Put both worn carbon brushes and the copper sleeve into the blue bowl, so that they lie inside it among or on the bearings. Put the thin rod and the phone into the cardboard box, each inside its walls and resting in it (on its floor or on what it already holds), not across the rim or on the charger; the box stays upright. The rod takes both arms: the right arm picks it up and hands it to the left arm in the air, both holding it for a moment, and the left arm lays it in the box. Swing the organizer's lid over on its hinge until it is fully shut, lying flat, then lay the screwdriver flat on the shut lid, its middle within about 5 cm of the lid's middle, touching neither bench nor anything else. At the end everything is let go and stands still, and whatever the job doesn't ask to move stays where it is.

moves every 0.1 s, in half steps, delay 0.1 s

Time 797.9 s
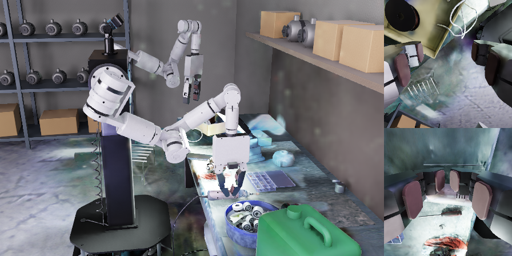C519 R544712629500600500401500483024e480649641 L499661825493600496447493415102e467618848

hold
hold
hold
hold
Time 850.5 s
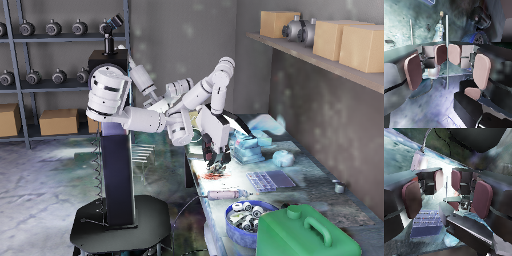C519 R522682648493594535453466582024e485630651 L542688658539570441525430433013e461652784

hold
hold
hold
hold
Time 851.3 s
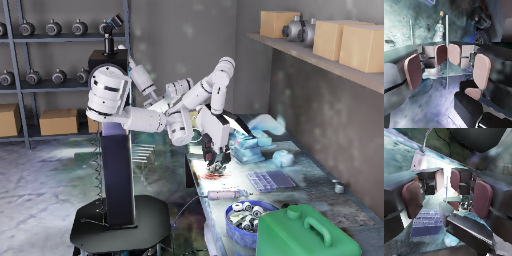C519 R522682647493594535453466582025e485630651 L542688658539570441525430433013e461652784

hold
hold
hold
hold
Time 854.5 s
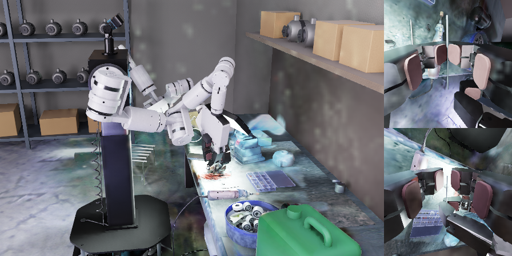C519 R522682647493594535453466582023e485630651 L542688658539570441525430433013e461652784

hold
hold
hold
hold
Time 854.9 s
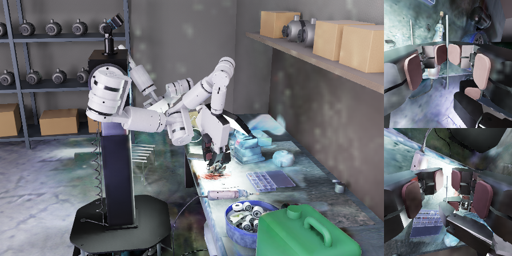C519 R522682647493594535453466582024e485630651 L542688658539570441525430433013e461652784

hold
hold
hold
hold
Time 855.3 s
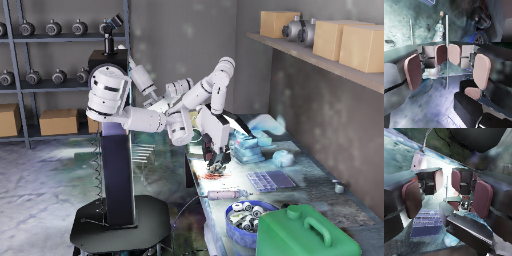C519 R522682647493594535453466582025e485630651 L542688658539570441525430433013e461652784

hold
hold
hold
L499500506502502498500e504496501
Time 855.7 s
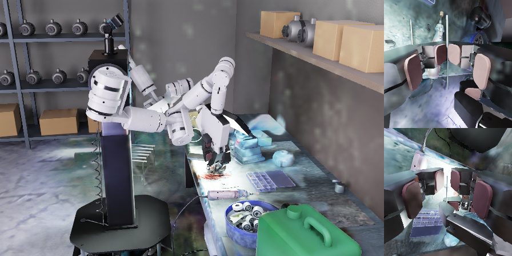C519 R522682647493594535453466582025e485630651 L542688658539570441525430433013e462651785

L495502523510508497500e513488508
L487506549521516495500e522478517
L481500572528524490500e530468529
L476498596536532487500e535460537
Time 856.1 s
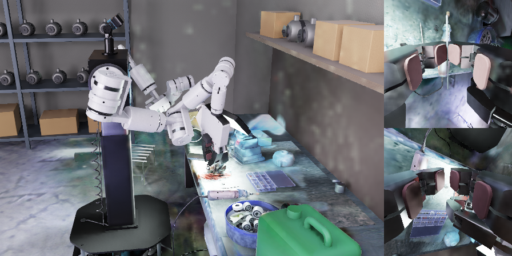C519 R522682647493594535453466582024e485630651 L539690667535577447514439422013e466647788

L471494617542538486500e540450542
L466486635546544487500e542442547
L462480648548548487500e539438548
L462470662550550487500e537432552
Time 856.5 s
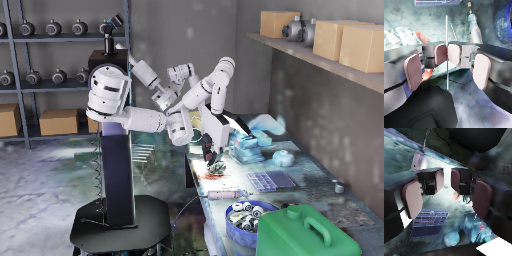C519 R522682647493594535453466582022e485630651 L530688695528590465479470407013e473636797

L463462668550550489500e533430549
L467454669550550491500e528430546
L472450662548548493500e522432544
L477450642541540494500e517440537
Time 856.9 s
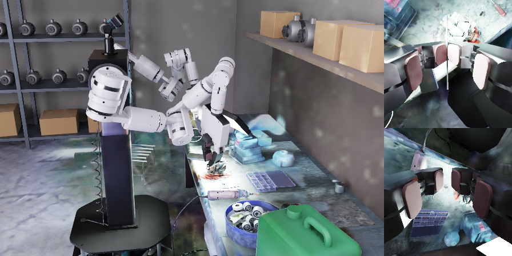C519 R522682647493594535453466582024e485630651 L522680731525596491443507418013e479623806

L482452623535532497500e511448532
L486462593527526498500e509460524
L494476554514514498500e504478515
L499490520504504499500e501492504
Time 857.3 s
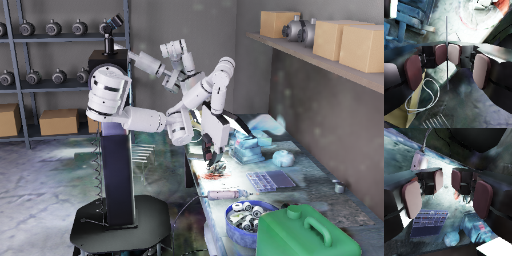C519 R522682647493594535453466582025e485630651 L518672751526596505430523433013e481614811

L499498504
hold
hold
hold
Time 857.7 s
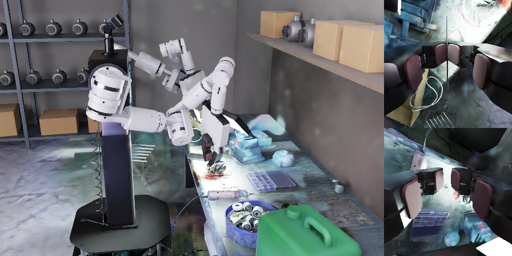C519 R522682647493594535453466582025e485630651 L518672751526596505429523433013e481614812

hold
hold
hold
L506502511502502500500e499498508
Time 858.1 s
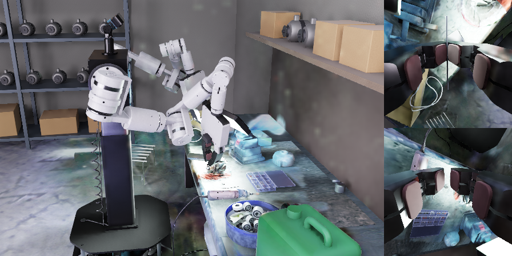C519 R522682647493594535453466582024e485630651 L518672751526596505429523433013e481613814

L526512542504506501500e497496536
L548522584508508499500e489496573
L565526625510510499500e479492602
L570526654512512498500e468488621
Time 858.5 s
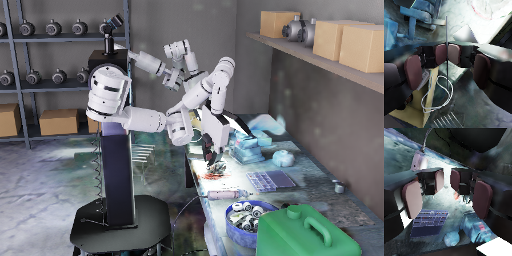C519 R522682647493594535453466582023e485630651 L527676767527596508424526440013e478612826

L569522674515512496500e457482625
L561514679517512496500e450478618
L548508667516510498500e451478600
L533502632512508498500e456482576
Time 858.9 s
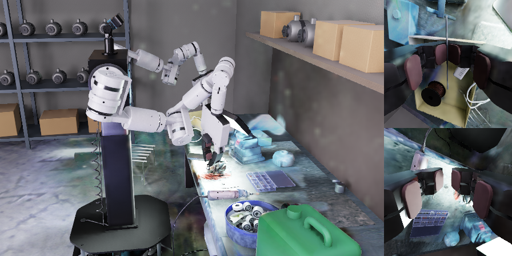C519 R522682647493594535453466582023e485630651 L540679802530594515419534452013e470609847

L518498585506506499500e470488550
L505500535e487494520
L501500508
hold
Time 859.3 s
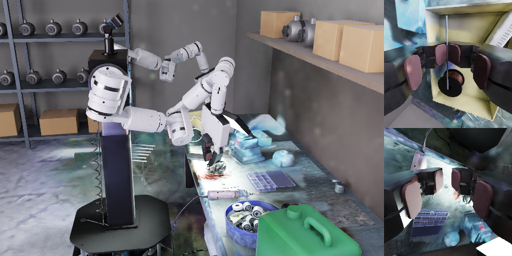C519 R522682647493594535453466582025e485630651 L542679813531594517418535455013e466607856

hold
hold
hold
hold
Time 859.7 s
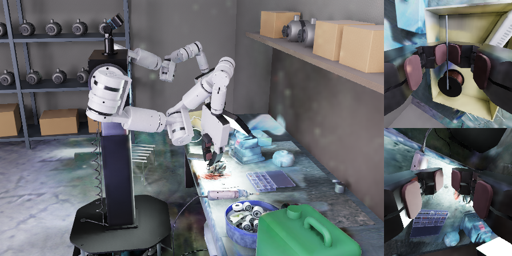C519 R522682647493594535453466582025e485630651 L542679813531594517418535455013e466607856

hold
hold
hold
hold
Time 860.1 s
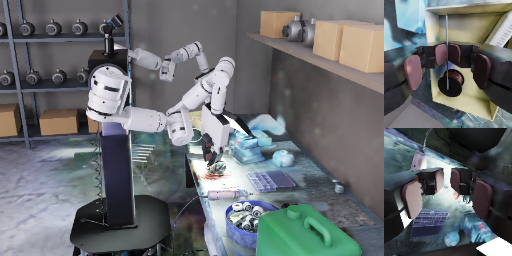C519 R522682647493594535453466582025e485630651 L542679813531594517418535455013e466607856

hold
hold
hold
hold
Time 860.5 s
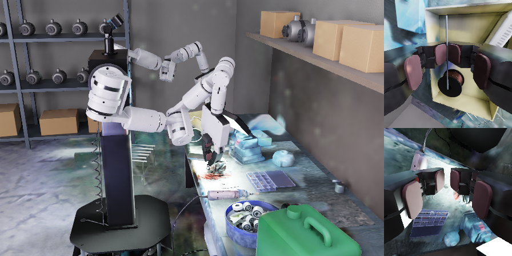C519 R522682647493594535453466582023e485630651 L542679813531594517418535455013e466607856

hold
hold
hold
hold
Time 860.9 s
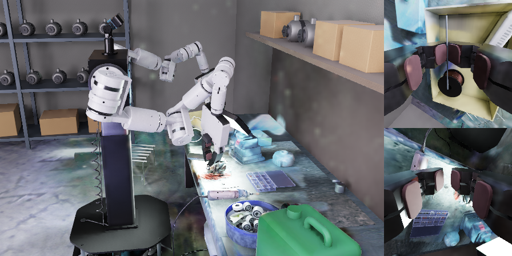C519 R522682647493594535453466582022e485630651 L542679813531594517418535455013e466607856

hold
hold
hold
hold
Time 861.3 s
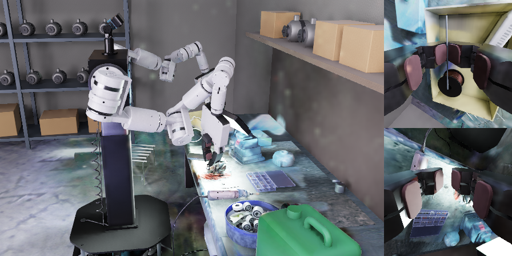C519 R522682647493594535453466582024e485630651 L542679813531594517418535455013e466607856

hold
hold
hold
hold
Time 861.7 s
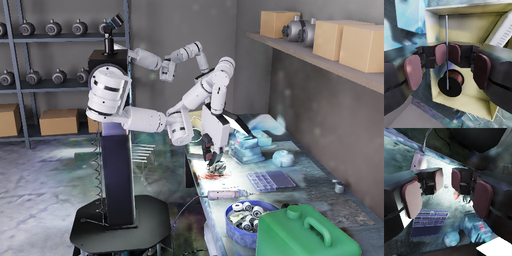C519 R522682647493594535453466582025e485630651 L542679813531594517418535455013e466607856

hold
hold
hold
hold
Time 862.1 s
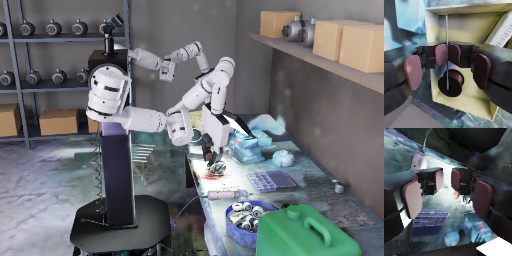C519 R522682647493594535453466582025e485630651 L542679813531594517418535455013e466607856

hold
hold
hold
hold
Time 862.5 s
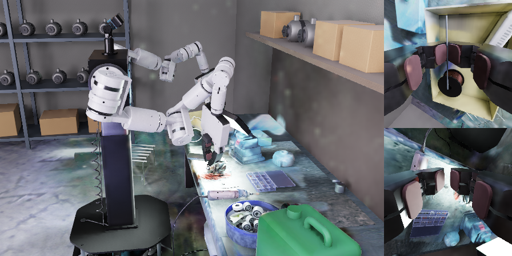C519 R522682647493594535453466582025e485630651 L542679813531594517418535455013e466607856

hold
hold
hold
hold
